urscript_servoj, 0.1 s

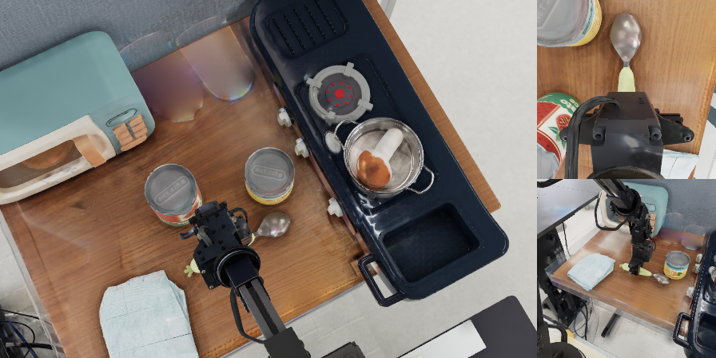R joints 2 19 24 0 46 89, 308 10 25, -1 0 -100, -100 -3 1, 21. Camera 160 19 992, 21 -10 -97, -44 -90 0
servoj([0.0316, 0.3370, 0.4199, -0.0042, 0.8061, 1.5535])
rq_move(161)

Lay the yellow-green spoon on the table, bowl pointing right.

servoj([0.0222, 0.3555, 0.4248, -0.0013, 0.7834, 1.5415])
rq_move(255)
